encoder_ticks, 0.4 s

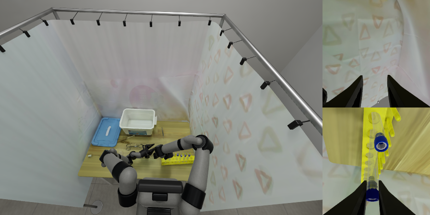R joints -102 18 -105 -118 44 69 -32, 292 -73 206, 11 -38 -92, 96 27 1, 15. L joints -53 37 -116 -75 -120 70 -2, 374 63 154, 59 -81 3, 81 58 -5, 32. Camera -88 6 1235, 64 1 -77, 5 -100 2
884,2249,848,709,2549,2836,1681,15,1448,2475,730,1192,683,2849,2021,32

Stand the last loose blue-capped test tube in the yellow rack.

933,2220,831,738,2565,2842,1731,0,1448,2475,730,1192,684,2849,2021,32
